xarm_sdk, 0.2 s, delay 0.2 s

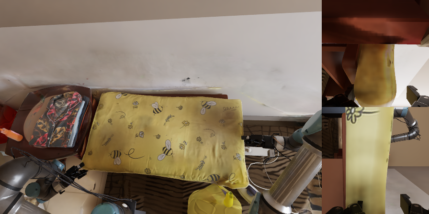R 460 -250 474, 5 100 0, -1 0 100, 62. L 261 664 455, 65 -76 0, 0 0 100, 87. Camera 19 20 1687, 46 16 -87, 9 -99 -13
right.set_servo_cartesian([459.6, -250.3, 473.9, 90.1, 0.3, 177.0])
right.set_gripper_position(603)
left.set_servo_cartesian([260.9, 664.0, 455.0, 90.2, 0.0, 40.3])
left.set_gripper_position(844)

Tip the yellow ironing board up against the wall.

right.set_servo_cartesian([459.6, -250.3, 475.1, 90.0, 0.2, 177.0])
right.set_gripper_position(444)
left.set_servo_cartesian([261.6, 664.2, 456.1, 90.3, 0.1, 40.3])
left.set_gripper_position(811)
